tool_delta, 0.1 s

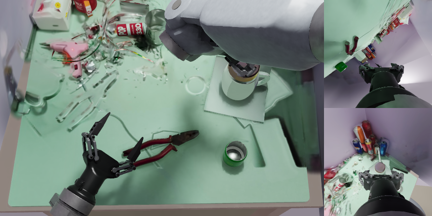R 167 813 479, 40 87 30, 60 0 -80, 101. L -80 877 334, 51 -10 85, -69 -65 33, 101. Camera 1030, 0 92 39, 100 0 0

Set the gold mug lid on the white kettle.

R498502501500500500501 L500500500500500500501
